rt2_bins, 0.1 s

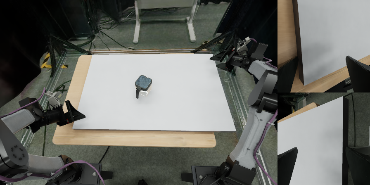R 598 -414 58, 75 48 -45, 0 -69 -73, 87. L 248 351 45, 54 -50 -67, -1 -81 59, 87. Camera 1 -2 724, 50 6 -86, 2 -100 -5

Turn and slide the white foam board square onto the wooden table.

0 131 127 128 128 128 129 0 123 125 128 127 129 130 0
